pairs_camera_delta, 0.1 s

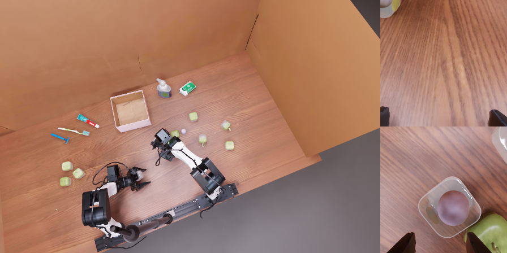R -119 140 1375, -21 26 94, 44 -83 33, 35. L -240 272 1387, 83 -13 55, 39 84 -39, 69. Camera 1429, 0 -30 -95

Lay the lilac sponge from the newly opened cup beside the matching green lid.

R: position x=-7 y=-8 z=+3 rotation rx=+1.9 ry=+4.8 rz=+6.4 grip=-7 | L: position x=-1 y=-20 z=-18 rotation rx=+6.0 ry=+1.8 rz=+0.5 grip=+1
